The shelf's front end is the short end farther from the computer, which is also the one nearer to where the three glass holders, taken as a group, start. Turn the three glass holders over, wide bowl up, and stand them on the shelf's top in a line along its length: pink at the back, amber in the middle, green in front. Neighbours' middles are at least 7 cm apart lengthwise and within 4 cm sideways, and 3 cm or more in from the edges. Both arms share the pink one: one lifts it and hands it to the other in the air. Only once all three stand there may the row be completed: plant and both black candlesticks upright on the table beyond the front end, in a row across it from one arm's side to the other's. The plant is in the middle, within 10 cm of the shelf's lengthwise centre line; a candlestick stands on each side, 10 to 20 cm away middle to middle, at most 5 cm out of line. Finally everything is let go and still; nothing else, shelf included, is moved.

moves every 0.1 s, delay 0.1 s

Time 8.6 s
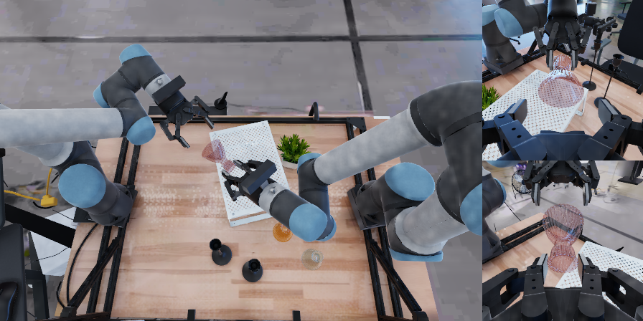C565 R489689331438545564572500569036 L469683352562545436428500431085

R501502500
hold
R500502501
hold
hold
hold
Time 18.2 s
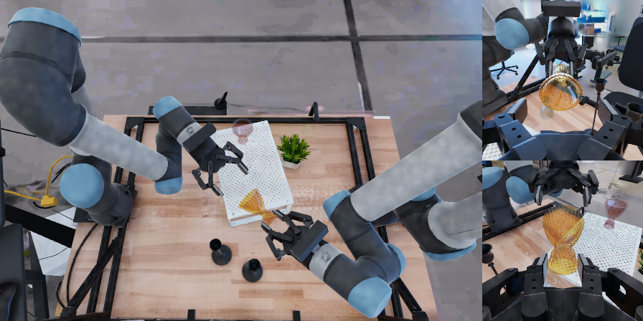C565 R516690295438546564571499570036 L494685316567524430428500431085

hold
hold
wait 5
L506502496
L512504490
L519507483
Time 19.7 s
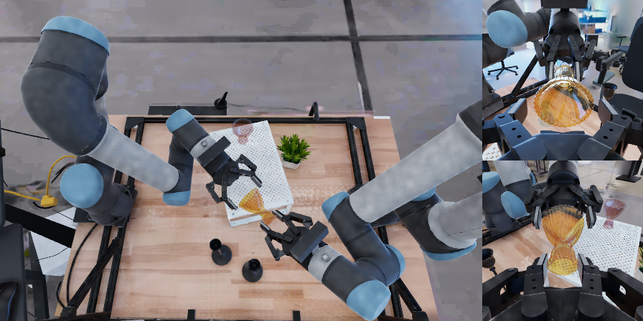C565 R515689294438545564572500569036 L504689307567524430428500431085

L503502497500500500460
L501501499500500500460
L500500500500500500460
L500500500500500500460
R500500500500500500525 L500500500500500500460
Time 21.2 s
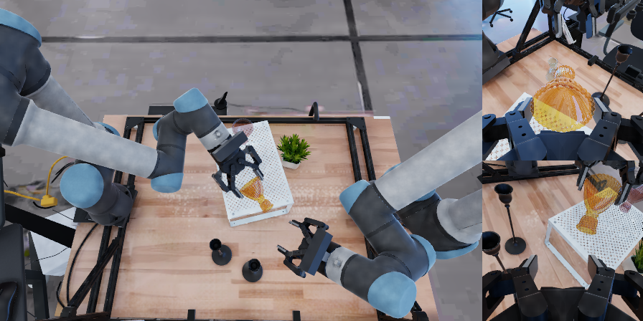C565 R527694284447572545542476587061 L505693318552566445427500431069

R525527484499472460500 L499502533526501523490
R525527484499472460500 L499503535527501524490
R525527484498472460500 L498503534527501524490
R525527485498472459500 L498504534527501525490
R526527486498472459500 L499504534527501525490
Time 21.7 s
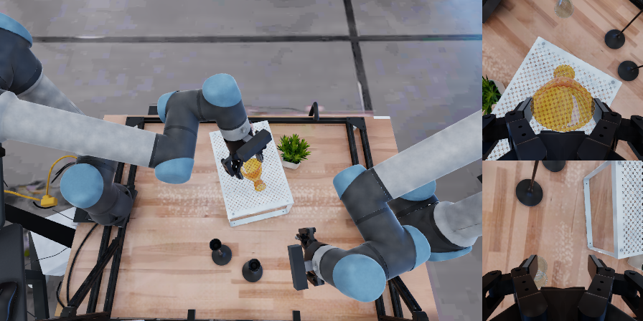C565 R539707276488595528480470593061 L504695334519596480427500432069

R525527487499473461500 L499505532525501523490
R524526488498475463500 L499506529523501521490
R519524492499481472500 L499510520516501516490
R516521496499486480500 L500512514511500511490
R512519501500494491500 L500516506505500505490
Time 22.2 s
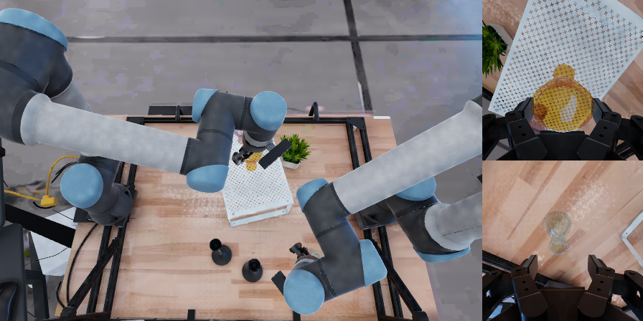C565 R549719271530591529436496577061 L503697347486598515426500433069

R509517504499498496500 L501517502
R505511503 L500514499
R503505502 L500509499
R502501500 L500505499
R502501500 L500504499
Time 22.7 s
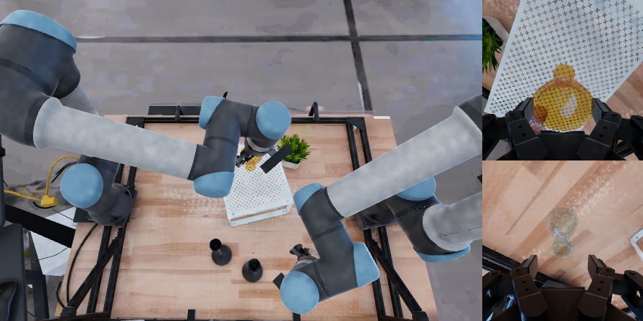C565 R551724272534589530434500575061 L504703348484597518426500433069

L500503500
L499503500
L499502500
hold
hold
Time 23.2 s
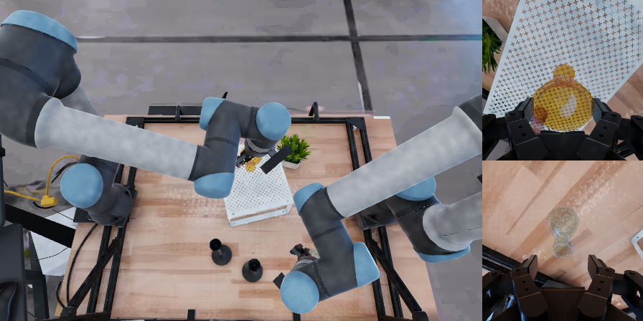C565 R552724272534589530434500575061 L503704348484597518426500433069

hold
R503507503 L500502500
R506515506 L500504500
R510524509 L500503500500500500516
R511529511 L500501500500500500516
R510526510 L500499499500500500516
R507521508 L500499499500500500511
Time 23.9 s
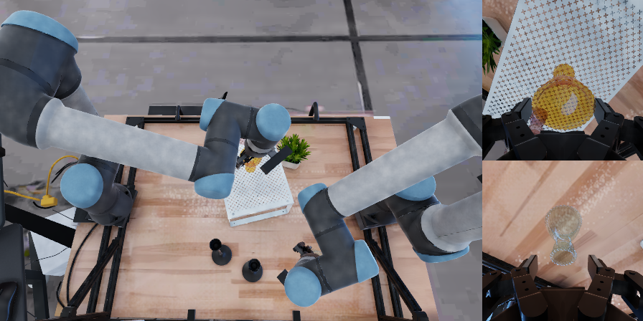C565 R555733275534589530434500575061 L503704348484597518426500433079

R504512505 L501495499
R502509504 L502490498
R501504502501499500460 L503481496
R500502501501499500460 L503476494499500499500
R499499500500500500460 L501477491494500495500
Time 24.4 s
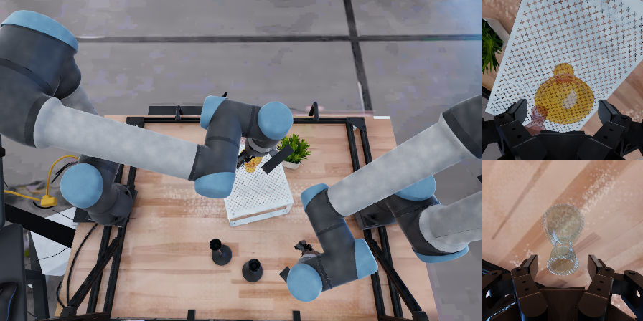C565 R557738277534589530433500574053 L504701347483597518426500433085

R499499500500500500460 L499481488490500491500
R499491500500500500464 L495484483485499486500
R499483500500500501464 L493485481483499483500
R495476501500503505464 L491486479480499481500
R491474502500506509490 L492487479479499480500
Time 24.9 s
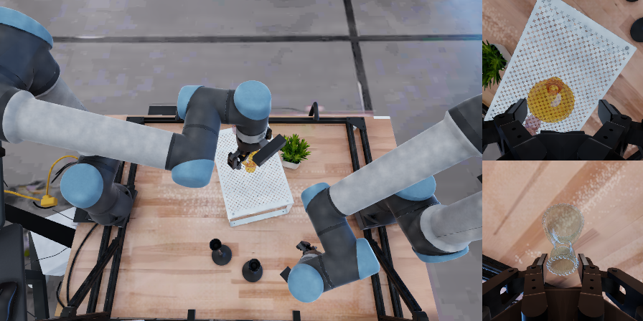C565 R557734277534589530433500575036 L503693340502600498426500433085

R482471506501514520490 L491488479479499480500
R475469509501519528490 L491488479479499480500
R469468512501525535490 L490488480479500480500
R467467513501526537490 L490488480479500480500
R467467514501527538490 L490488480479499481500
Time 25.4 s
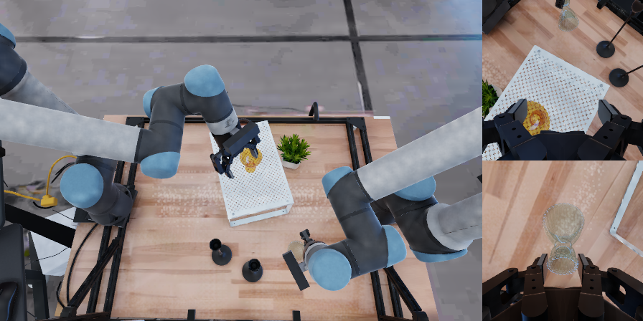C565 R547721281506596527460478589036 L499688330532588466427501432085

R467467514502526538490 L491488479479499481500
R467468514501526538490 L491489480480499482500
R467468514501526538490 L491490481481499482500
R468468514501527538490 L492492484483499485500
R468468513502527538490 L494494486485500487500
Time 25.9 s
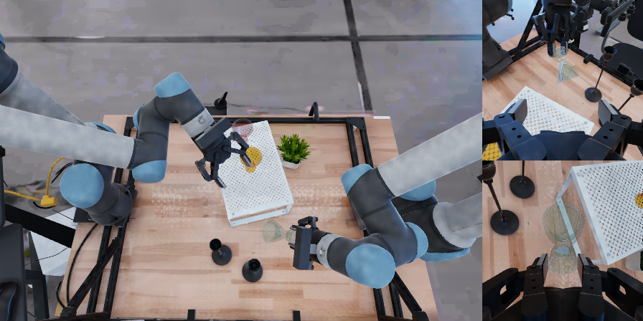C565 R532706287461585536517468593036 L495683321555560442428500431085

R469468513502526538490 L498497488490500491500
R470469514501525537490 L500500490493500494500
R475474512501521531490 L503503492497499498500
R479478510501518526490 L505505493
R486485506501512518490 L504503495
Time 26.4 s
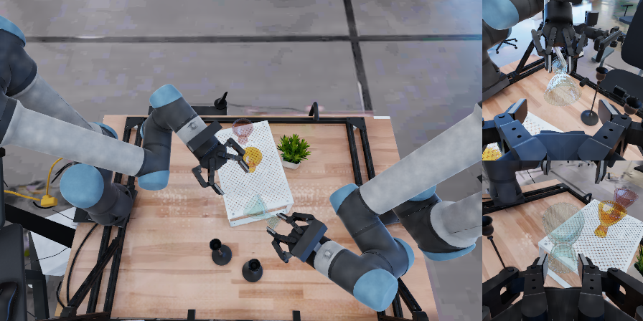C565 R519693293440555558564490576036 L495682316562545436428500430085

R490489504500508513490 L501502498
R495495501499504506490
R498497500
hold
R500498499
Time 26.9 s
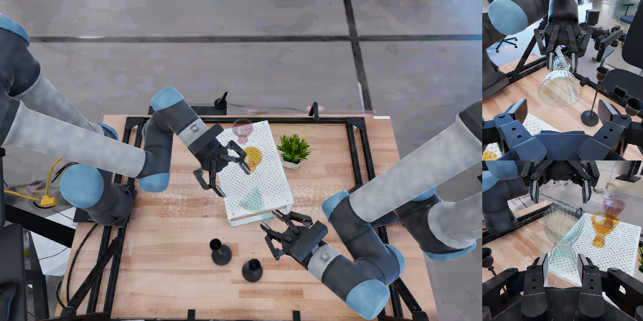C565 R515690295439546564572500569036 L495683315562545436428500430085

hold
hold
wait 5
L506502495
L512504491
L518508485
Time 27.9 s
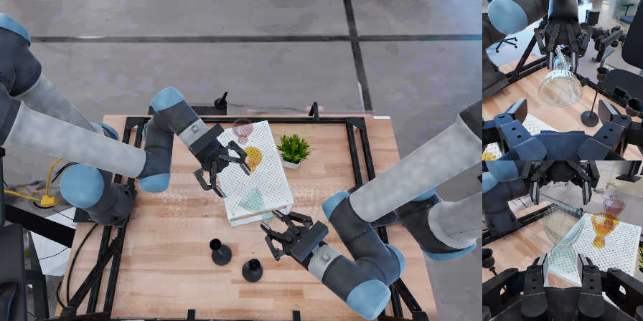C565 R515689295438546564572500569036 L496683314562545436428499430085

L520509483501500500500
L518510483
L515508487
L509506492
L506504495
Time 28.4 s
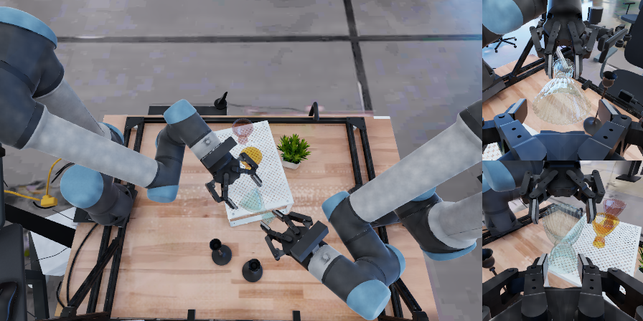C565 R515689295438546564572500569036 L504687307562546436428500430085

L503502497500500500460
L502501499500500500460
L501499500500500500460
L500499500500500500460
R500500500501500500526 L500499500500500500460
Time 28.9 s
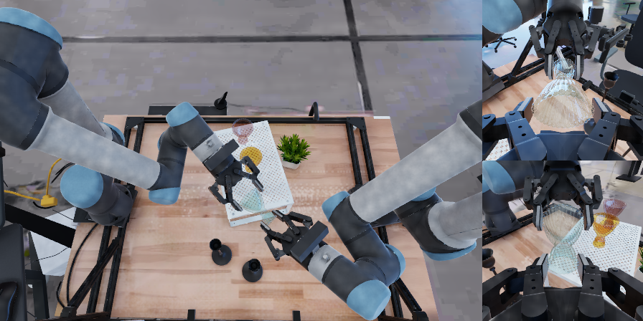C565 R515689294438546564572500569036 L505688307562546436428500430069

R500500500501500500526 L501500500500500500460
R506496494500500499526 L501501502505502502490
R512492488500500499520 L501502503509504503490
R527490476499500499508 L502502507519509505490
R538492469 L503503509525512507490
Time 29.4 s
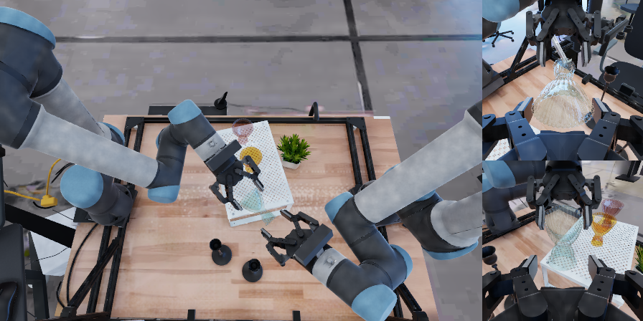C565 R518687292439546565572499569061 L505689308558553438426502433069

R546496467 L504503512532516510490
R545500470 L504505513535516511490
R531504482 L504505514537518511490
R517505491500499501500 L504505514538518510490
R500508503 L505504515537518511490
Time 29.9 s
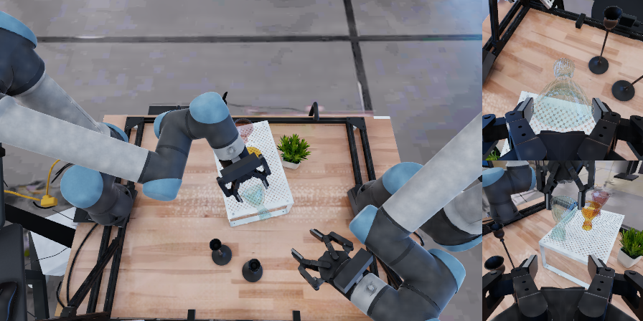C565 R536687280439546564572500569061 L506692313533587464410517459069

R493509508 L505504515537518511490
R493507508 L505505515537518512490
R497504504 L505506515538518512490
R500502501 L505507514536517511490
R500502501 L505507513534516511490
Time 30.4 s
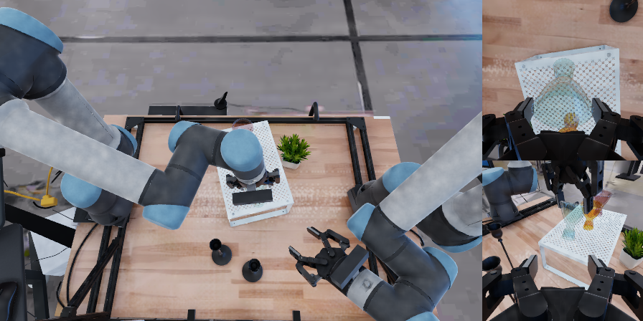C565 R534689282438546564572500570061 L508695321511598516401512497069

R501502501 L504510510525512508490
R501502501 L504512507518509506490
L502516503508504502490
L501517501504502501490
L500514500
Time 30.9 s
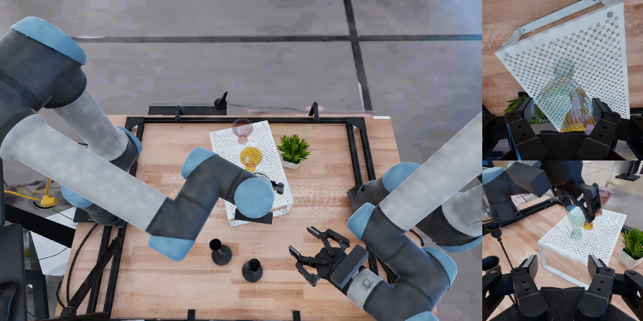C565 R534689282438546564572500570061 L509700324507589544401501513069

L500509500
L500505500
L500504500
L501503500
hold
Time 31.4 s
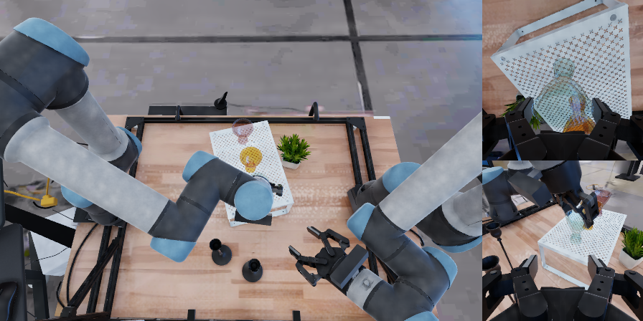C565 R534689282438546564572500570061 L509703324507589544401501513069

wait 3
L500502500
L500503500
L500502500500500500516
L500500500500500500516
L499500500500500501516
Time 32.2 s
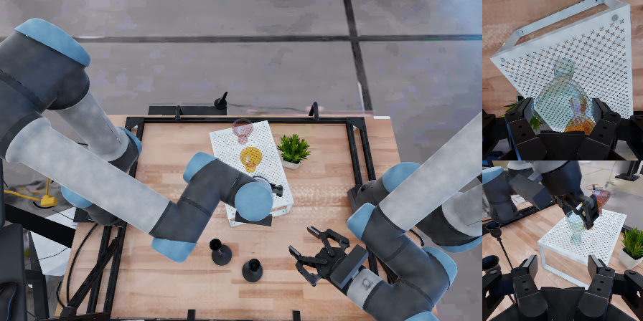C565 R534689282438546564572500570061 L510704324507589545401501514072

L499500500500500501510
L499493496
L499485493
L502480494498500500500
L505480497496500500500
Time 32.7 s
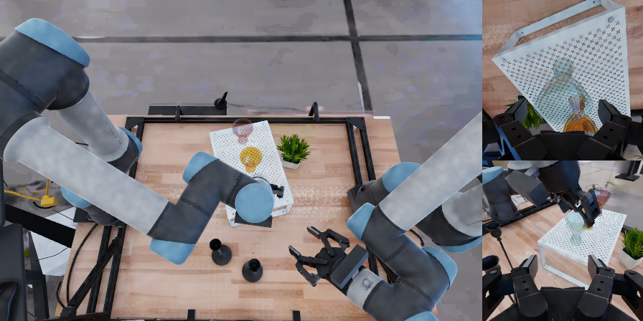C565 R534689282438546564572500570061 L509701323506589545401500514085

L516484512490500502500
L525488524486500504500
L536495542479500506500
L541500550475500506500
R494499499498500498500 L542506558472501506500
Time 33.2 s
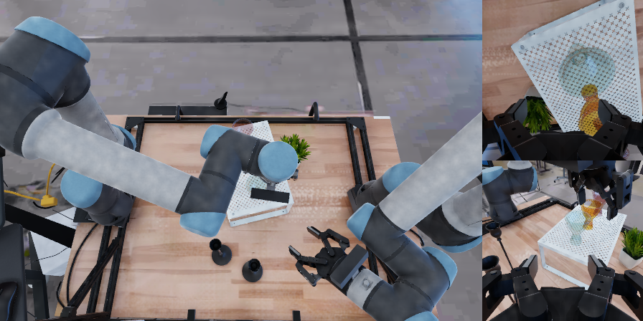C565 R534689282438546564572500570061 L520696332501597525401497514085

R489499499496501496500 L540510558472501506500
R474497499489501490500 L536517559472501505500
R463494499484501486500 L534521559472500505500
R448491498478500481500 L530526559472501504500
R442490497476501479500 L528529558472501504500
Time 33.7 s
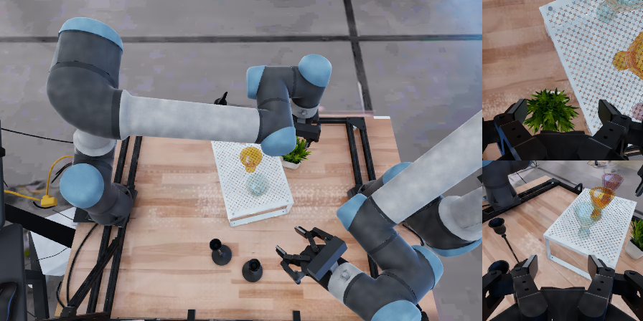C565 R524689281447564556573500569061 L537703359492598480402496518085

R438489497475501477500 L525535555471501504500
R439489497475501477500 L523539553471501504500
R440490498475501477500 L518547544470501505500
R440491498475501477500 L514553536470501505500
R447493498478501480500 L508554520472501505500
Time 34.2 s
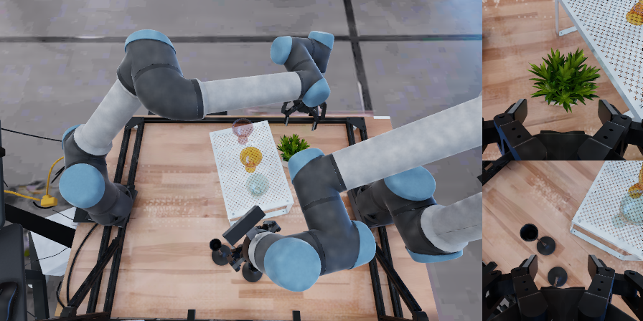C565 R497685280478594524574500568061 L548721382485578439402498521085

R455495498481501483500 L504552510476502504500
R470501498487501488500 L499541497483501503500
R478506499491500491500 L498532492489501502500
R490513499496500496500 L496518487495500501500
R496515500 L496512486
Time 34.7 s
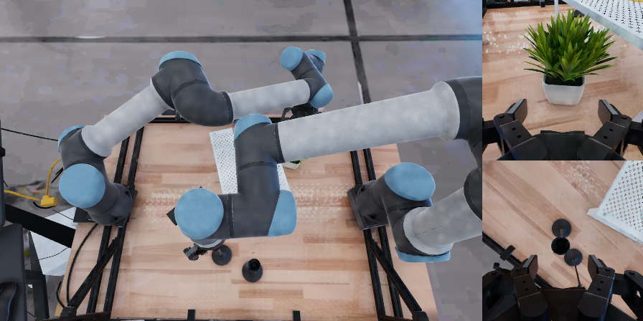C565 R480685279500600501574500567061 L549740384480555419403499523085

R500510500 L497504491
R500504500 L500499496
L501496500
L501497500
L501497500
L501498500
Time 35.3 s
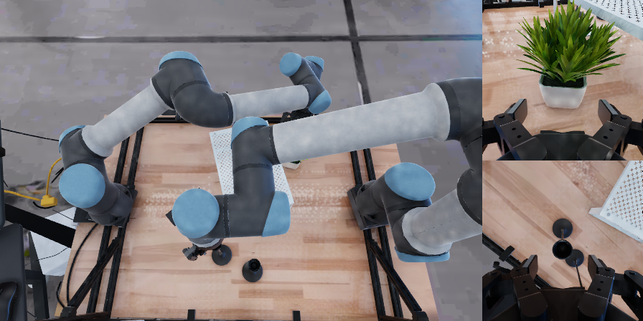C565 R480688279500600500574500567061 L548743381480554418403499524085

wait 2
R500508500
R500517500
R500528499
R500532499
R500529500
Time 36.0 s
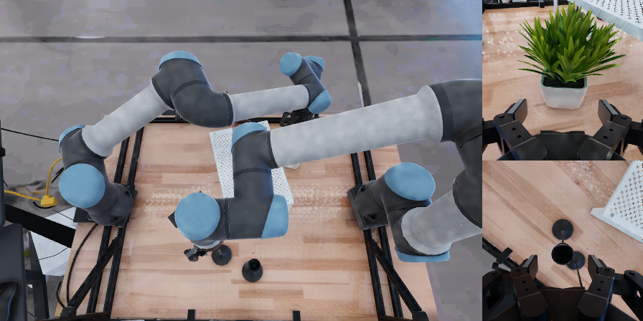C565 R480695279500600500574500567061 L548742381480554418403499523085

R500524500
R500515500
R501511500
R501505500500500500460
R501502500500500500460
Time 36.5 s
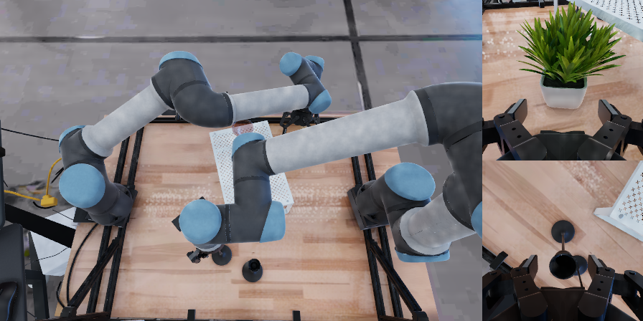C565 R479703279500600500574500567061 L548742381480554418403499523085

R500500500500500500460
R500500500500500500460
R500491500500500500468
R500482500500500500469
R510476502500500500469
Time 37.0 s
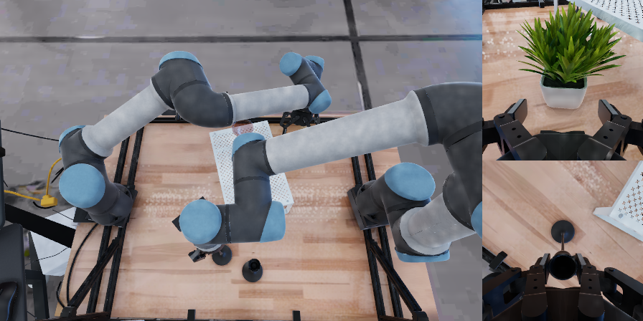C565 R480702279501600500574500567031 L548742381480554418403499523085

R519476505500499501469
R543482509
R560487512500498501490
R576493511
R578496508500498500490
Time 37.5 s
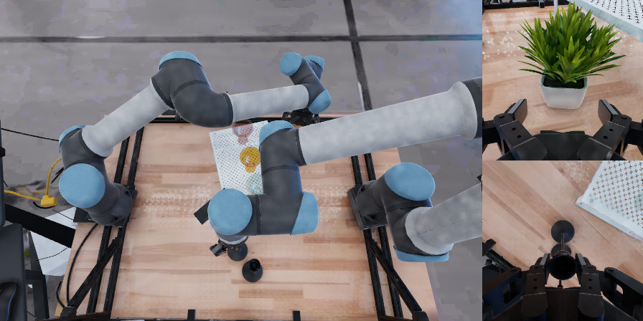C565 R497695282500600500573500568031 L548742381480554418403499523085

R580500502
R579501499
R579502495
R580502493
R580501491
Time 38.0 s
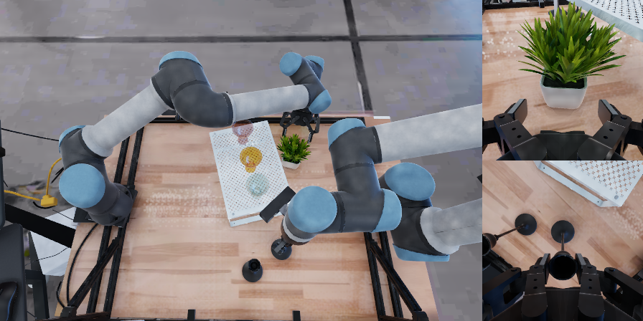C565 R533695283501600500573500569031 L548742381480554418403499523085

R580501491500501501490
R576501492500502501490
R572502492
R554505494500502500490
R539509496
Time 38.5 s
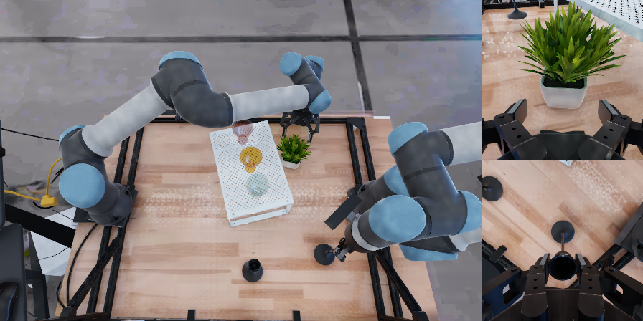C565 R568696279500600500574500567031 L548742381480554418403499523085

R519514498
R509517499
R501514500
R500509500
R500504500500500500472
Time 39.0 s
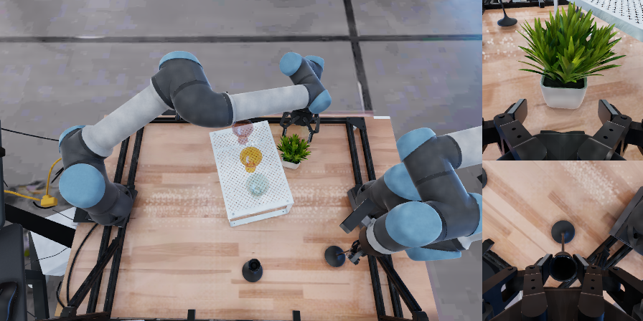C565 R575702278500600500575500567029 L548742381480554418403499523085

R500503500500500500472
R500502500500500500472
hold
hold
hold
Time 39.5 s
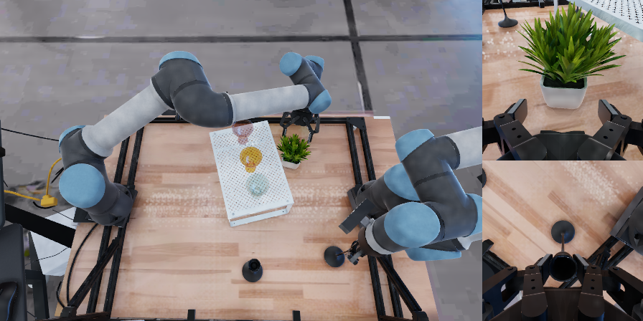C565 R575703278500600500575500567028 L548742381480554418403499523085

R501500500500500500533 L498502495
R501500500500500500533 L496504490500501500500
R500499500500500500533 L493507481500502499500
R500499500500500500525 L492510476500503499500
R500490500500500500514 L492511475500503500500
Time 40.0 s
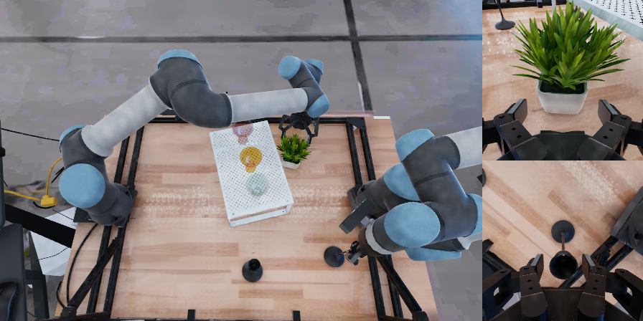C565 R575703278500600500575500567053 L547744376479554419403500525085

R500481500 L493510477
R500464500 L495508482
R500453500 L496506485
R500458500 L498504491
R500471500 L498503493
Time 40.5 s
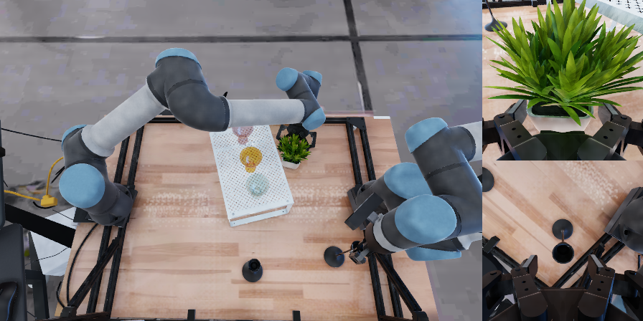C565 R575690278501600500575500567061 L544747368477554419404500527085

R500487500 L499502496500501500460
R500493500 L499501497500501500460
L499501499500501500460
L499501499500500500460
L499494499500500500460
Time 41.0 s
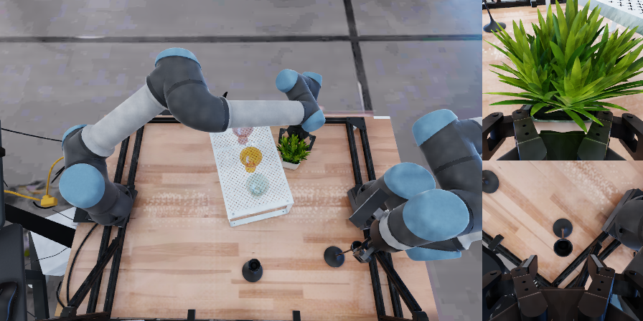C565 R575685278500600500575500567061 L544747367477554419404500527056

L499486499500500500460
L503480494500501500460
L508479488
L518482468500504500490
L525485452500506500490
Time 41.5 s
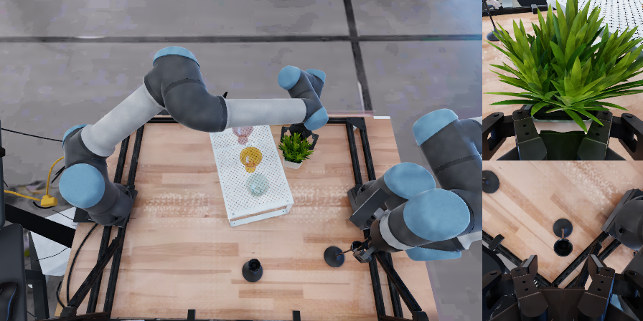C565 R575685278500600500575500567061 L546740364476554420404500528056

L525488436500508500490
L520491431500507500490
L513494427500507501490
L510494426500507500490
L504496426500508500490
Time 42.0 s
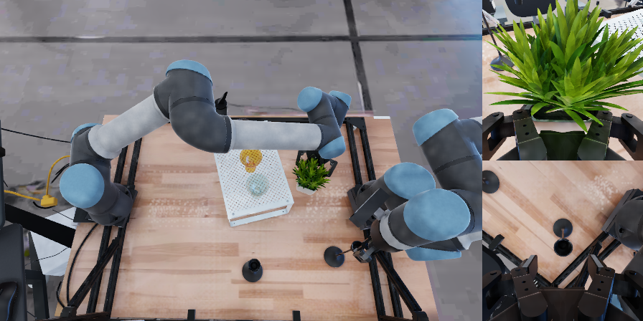C565 R575685278500600500575500567061 L555735334467555423408500539056

L501497426500508500490
L494501426500508501490
L490504426500507500490
L481508429500507500490
L475511431500506500490
